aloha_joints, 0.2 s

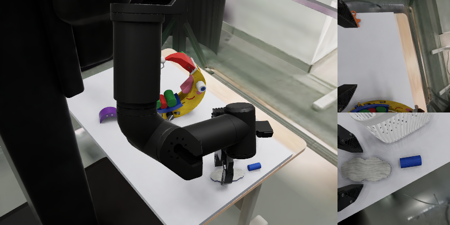R joints 14 -18 -5 -94 -85 61 -62, 226 -293 10, 0 -1 -100, -48 -88 0, 68. L joints 55 63 4 -138 58 27 29, 244 267 178, 56 -15 -82, -26 -97 0, 107. Camera -320 -720 898, 45 58 -68, 79 -61 0
[0.968, 1.094, 0.071, -2.407, 1.021, 0.474, 0.506, 0.99, 0.247, -0.321, -0.093, -1.647, -1.481, 1.061, -1.074, 0.63]

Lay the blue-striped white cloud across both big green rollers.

[0.968, 1.094, 0.071, -2.407, 1.021, 0.474, 0.506, 1.00, 0.245, -0.321, -0.088, -1.646, -1.483, 1.061, -1.073, 0.63]
